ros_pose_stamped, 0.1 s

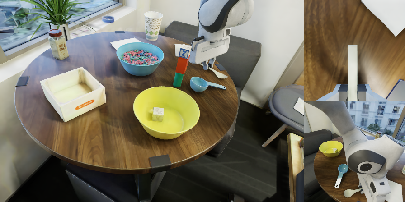R 521 -181 16, -25 9 -96, -36 -93 0, 11. Camera 404 527 410, 33 -66 -67, -85 -51 9
pose: {position: {x: 0.5212, y: -0.1807, z: 0.0157}, orientation: {x: -0.974, y: 0.181, z: 0.130, w: 0.023}}
gripper: {position: 0.0107}

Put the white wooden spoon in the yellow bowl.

pose: {position: {x: 0.5222, y: -0.1810, z: 0.0144}, orientation: {x: -0.974, y: 0.182, z: 0.130, w: 0.023}}
gripper: {position: 0.0036}
